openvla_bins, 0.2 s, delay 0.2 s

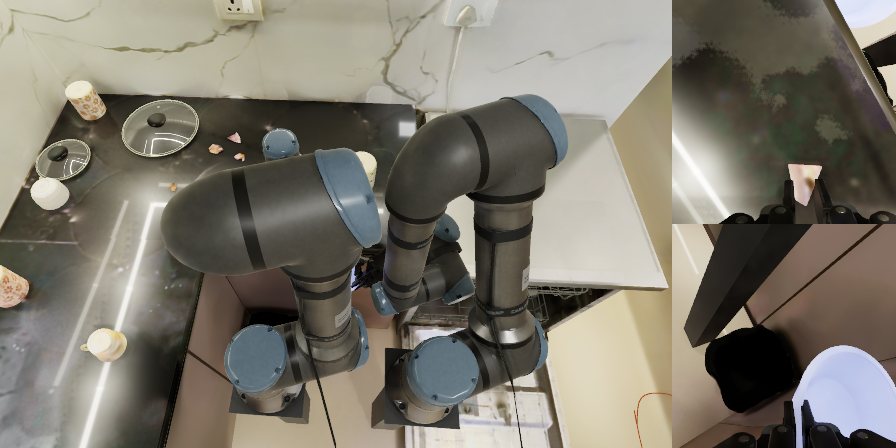R 55 165 1098, -62 51 60, -73 -66 -20, 7. L -118 -15 1119, 0 50 87, -54 73 -42, 17. Camera 977, 1 -50 -87

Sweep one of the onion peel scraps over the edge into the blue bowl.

128 128 128 128 128 128 0 149 144 119 128 145 158 52
